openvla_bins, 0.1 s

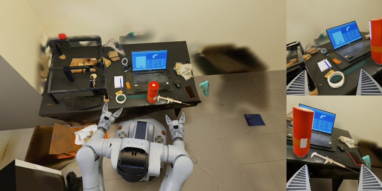R 244 150 1244, 7 -59 80, 97 -15 -20, 119. L -226 80 1257, 21 -63 75, 92 39 6, 119. Camera 1329, 2 -51 -86

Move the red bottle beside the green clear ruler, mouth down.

128 128 128 128 128 128 255 145 124 134 130 141 135 252
